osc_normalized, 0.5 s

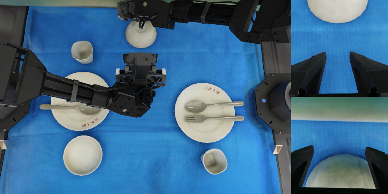R 335 19 41, 54 3 -84, 1 -100 -4, 66. L 128 11 52, 83 0 -56, 1 -100 1, 29. Camera -137 6 678, 24 -2 -97, 1 -100 2

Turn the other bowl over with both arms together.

[-0.146, 0.000, -0.026, -0.008, 0.242, -0.005, -0.99, 0.005, 0.002, -0.103, 0.000, 0.000, 0.000, 0.09]
